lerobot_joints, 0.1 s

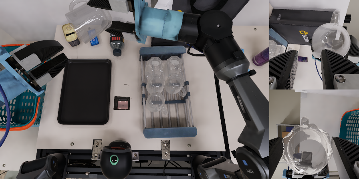R joints 18 97 -91 84 54 -3, 378 57 525, 28 95 -11, 5 -13 -99, 68. L joints 15 56 -50 -78 60 -6, 295 158 491, 71 -67 -20, 15 -13 98, 32. Camera 108 -28 832, 28 1 -96, 1 -100 -1
{"right_j1.pos": 18.5, "right_j2.pos": 97.3, "right_j3.pos": -90.5, "right_j4.pos": 83.9, "right_j5.pos": 54.0, "right_j6.pos": -3.4, "right_grip.pos": 73, "left_j1.pos": 15.3, "left_j2.pos": 55.8, "left_j3.pos": -50.2, "left_j4.pos": -77.9, "left_j5.pos": 59.7, "left_j6.pos": -5.6, "left_grip.pos": 34}

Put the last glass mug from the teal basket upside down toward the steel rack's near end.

{"right_j1.pos": 12.8, "right_j2.pos": 87.3, "right_j3.pos": -79.9, "right_j4.pos": 75.3, "right_j5.pos": 55.0, "right_j6.pos": -15.8, "right_grip.pos": 29, "left_j1.pos": 10.0, "left_j2.pos": 53.6, "left_j3.pos": -53.0, "left_j4.pos": -59.9, "left_j5.pos": 59.7, "left_j6.pos": -7.5, "left_grip.pos": 51}
